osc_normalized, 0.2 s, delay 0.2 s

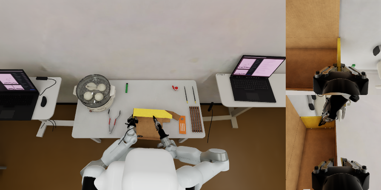R 458 -95 147, 89 45 1, 0 -1 100, 24. L 507 76 73, 82 -3 -57, 3 100 -1, 9. Camera 58 -16 1413, 43 1 -90, 3 -100 0

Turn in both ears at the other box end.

[-0.009, -0.117, -0.015, 0.131, 0.167, -0.057, 1.00, 0.000, 0.000, 0.000, 0.000, 0.000, 0.000, 1.00]
